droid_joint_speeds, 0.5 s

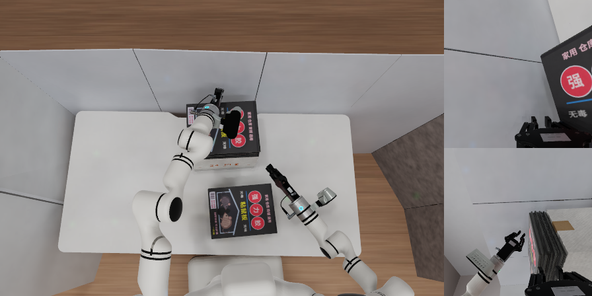R joints 2 92 -135 -91 32 -28 92, 403 -104 258, 80 61 0, 0 0 -100, 26. L joints -102 -86 24 -35 -154 18 265, 667 60 293, 72 -23 -66, -63 19 -75, 19. Camera 184 62 1372, 26 0 -97, -2 -100 0

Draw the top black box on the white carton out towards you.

[0.00, 0.01, 0.00, 0.00, 0.00, 0.00, 0.00, 0.58, 0.01, -0.01, 0.00, 0.00, 0.01, -0.02, 0.00, 0.67]
